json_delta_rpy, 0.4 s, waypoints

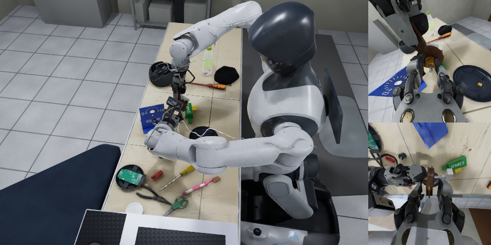R 454 -82 236, 8 13 -99, -19 -97 -14, 40. L 445 -49 180, -18 -97 -14, -94 21 -26, 24. Camera 291 835 1122, 9 -64 -76, -99 -15 1

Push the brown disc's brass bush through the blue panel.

{"right": {"position": {"x": -0.7, "y": 0.6, "z": 0.0}, "rotation": {"roll": -0.4, "pitch": 0.2, "yaw": 0.0}, "grip": 0.00}, "left": {"position": {"x": 0.1, "y": 0.0, "z": 0.0}, "grip": 0.00}}
